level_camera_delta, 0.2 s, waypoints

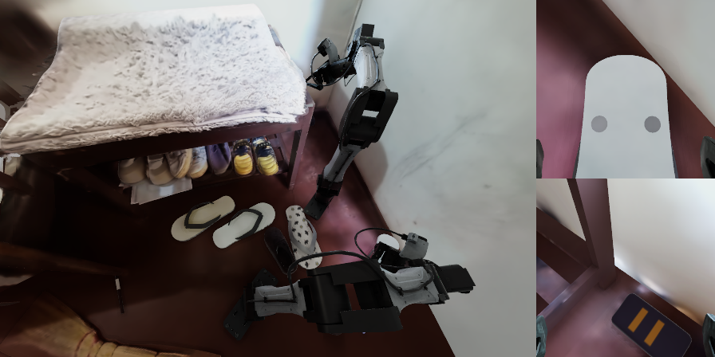R 184 431 729, -66 55 51, 60 -1 80, 98. L 424 674 116, 28 79 54, 89 0 -45, 98. Camera 750, 1 86 52, 100 -1 0

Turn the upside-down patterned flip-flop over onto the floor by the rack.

R500500500 L507504506504500501500
